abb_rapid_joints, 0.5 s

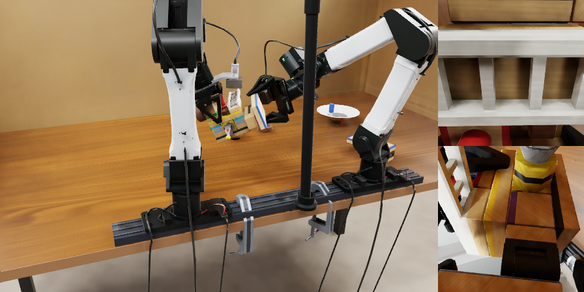R joints 23 73 39 -14 -65 51, 187 3 191, -12 94 -31, -9 -33 -94, 83. L joints -18 87 75 -80 24 93, 212 102 176, -17 -38 -91, -92 39 1, 63. Camera -722 420 517, 87 -30 -40, -33 -95 -1
T_ROB_R: MoveAbsJ [23.4,72.7,39.0,-14.4,-65.0,50.7], vmax, fine, tool0;
T_ROB_R: g_MoveTo 83.0;
T_ROB_L: MoveAbsJ [-18.4,87.3,75.0,-79.6,23.8,93.0], vmax, fine, tool0;
T_ROB_L: g_MoveTo 63.2;

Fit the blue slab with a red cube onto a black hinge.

T_ROB_R: MoveAbsJ [23.2,72.8,39.0,-16.0,-67.7,51.0], vmax, fine, tool0;
T_ROB_R: g_MoveTo 83.6;
T_ROB_L: MoveAbsJ [-17.9,87.6,75.1,-79.3,21.3,92.8], vmax, fine, tool0;
T_ROB_L: g_MoveTo 22.7;
